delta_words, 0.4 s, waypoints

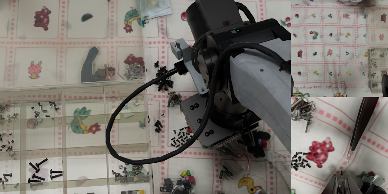R 100 802 250, 0 100 0, 89 0 45, 11. L -340 531 248, -3 89 45, 100 2 4, 98. Camera 825, 0 94 35, 100 0 0

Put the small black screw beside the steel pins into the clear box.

R right 1 down 13 near 2 tipnear 1 close 1 L right 0
